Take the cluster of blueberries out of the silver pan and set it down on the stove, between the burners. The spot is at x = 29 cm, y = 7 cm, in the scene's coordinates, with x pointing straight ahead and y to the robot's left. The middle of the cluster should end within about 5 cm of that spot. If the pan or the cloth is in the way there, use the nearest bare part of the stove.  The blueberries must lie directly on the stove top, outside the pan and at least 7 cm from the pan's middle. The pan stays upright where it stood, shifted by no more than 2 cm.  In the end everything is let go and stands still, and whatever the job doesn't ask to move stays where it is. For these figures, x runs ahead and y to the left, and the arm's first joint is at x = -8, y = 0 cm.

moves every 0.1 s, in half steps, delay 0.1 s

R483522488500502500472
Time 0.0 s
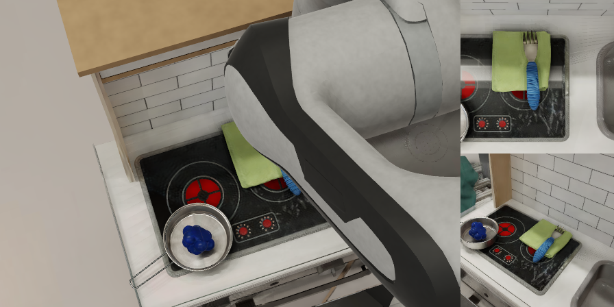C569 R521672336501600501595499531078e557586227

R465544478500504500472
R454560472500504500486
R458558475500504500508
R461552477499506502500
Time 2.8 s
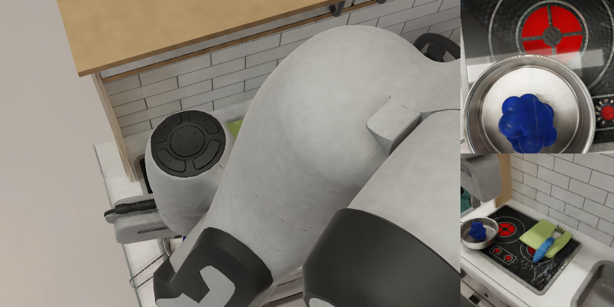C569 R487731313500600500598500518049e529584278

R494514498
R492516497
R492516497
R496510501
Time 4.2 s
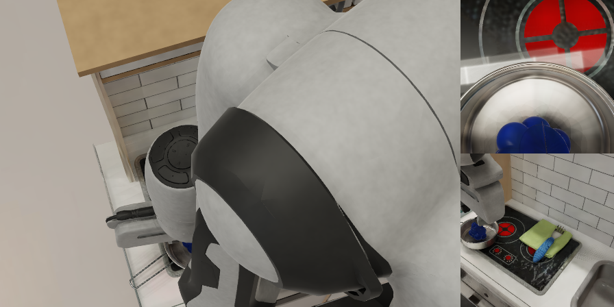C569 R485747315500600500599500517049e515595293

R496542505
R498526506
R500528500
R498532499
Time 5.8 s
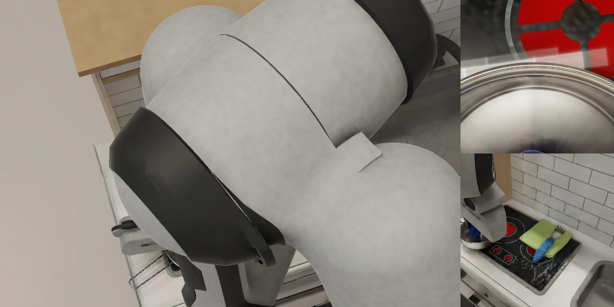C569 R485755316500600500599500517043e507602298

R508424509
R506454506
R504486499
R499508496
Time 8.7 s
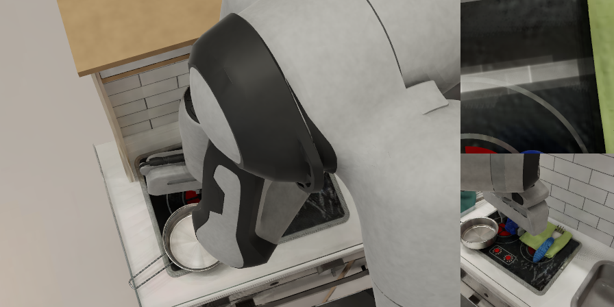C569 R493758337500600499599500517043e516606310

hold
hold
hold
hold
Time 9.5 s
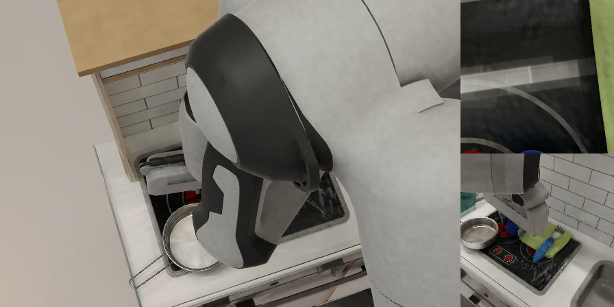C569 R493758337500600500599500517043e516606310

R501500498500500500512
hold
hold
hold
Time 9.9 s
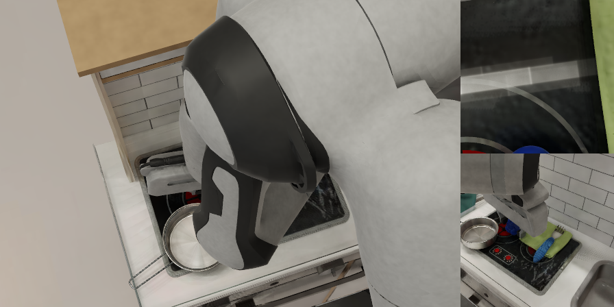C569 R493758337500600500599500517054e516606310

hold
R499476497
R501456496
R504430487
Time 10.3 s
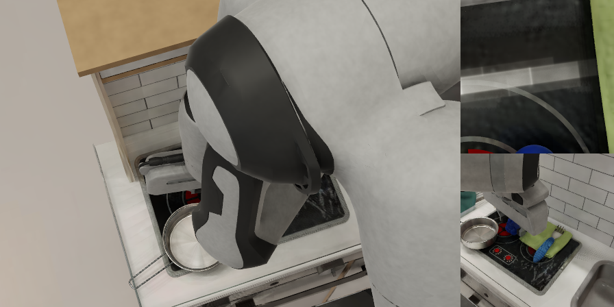C569 R492754337500600500599500517054e519602307

R510422478
R510428459
R513434449
R508466465
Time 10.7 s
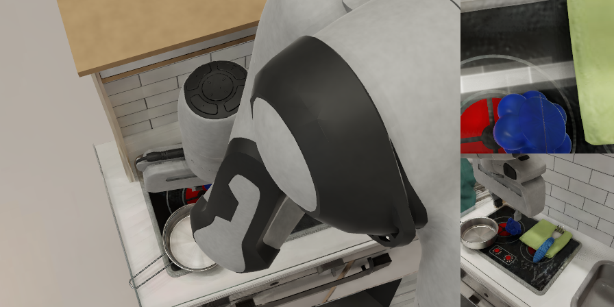C569 R494740330500600500599500517054e527592297

R504490489
R501508504
R499506502
hold
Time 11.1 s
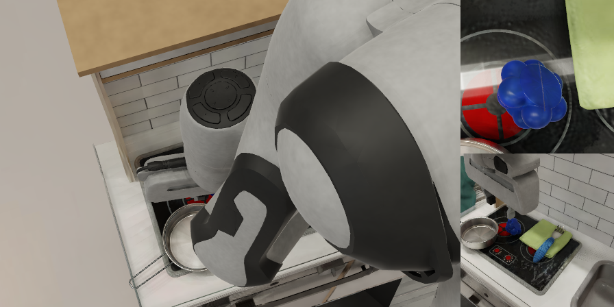C569 R494738329500600500599500517054e529589293

hold
hold
hold
hold
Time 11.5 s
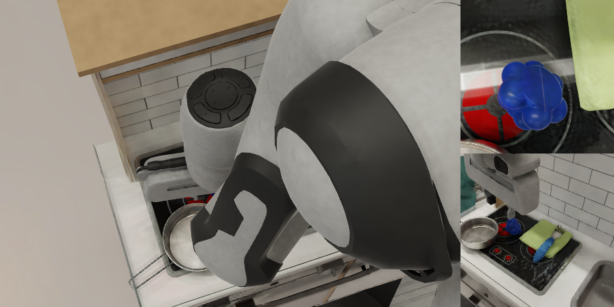C569 R494738329500600500599500517054e529589293

hold
hold
hold
hold
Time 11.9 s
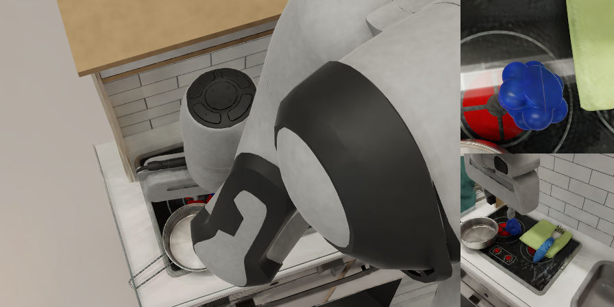C569 R494738329500600500599500517054e529589293

hold
hold
hold
hold
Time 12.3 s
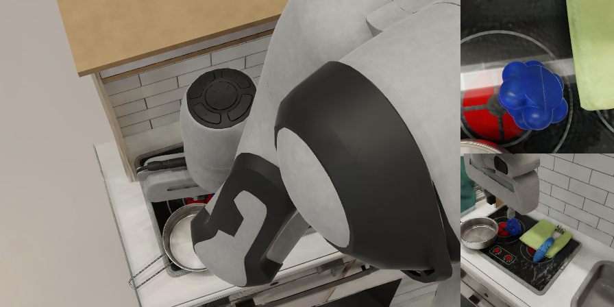C569 R494738329500600500599500517054e529589293

done
